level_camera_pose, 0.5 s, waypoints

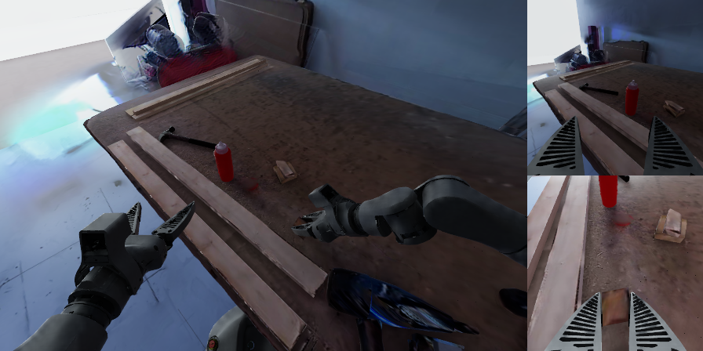R 117 601 341, -39 83 41, 73 0 69, 46. L -233 422 286, 0 36 93, 100 -1 1, 119. Base. Camera 660, 0 74 68, 100 0 0
R529650335461583541573500569046 L442606322500536593600499501119 B500500500

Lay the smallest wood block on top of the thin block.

R527642360471583547584499554039
